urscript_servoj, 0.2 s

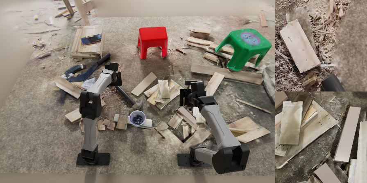R joints 8 71 63 -44 4 7, 300 -270 168, 62 1 -78, 0 -100 -1, 74. L joints -13 128 110 -43 -12 -18, 507 216 61, 50 10 -86, 15 -99 -3, 67. Camera -154 13 986, 55 2 -83, 1 -100 -2
servoj([0.1393, 1.2411, 1.1066, -0.7684, 0.0754, 0.1181]) # right
rq_move(0) # right
servoj([-0.2200, 2.2396, 1.9132, -0.7459, -0.2074, -0.3065]) # left
rq_move(25) # left

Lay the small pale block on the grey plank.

servoj([0.1176, 1.2121, 1.1113, -0.7698, 0.0509, 0.0972]) # right
servoj([-0.2129, 2.2307, 1.9420, -0.7475, -0.2070, -0.3083]) # left
rq_move(22) # left
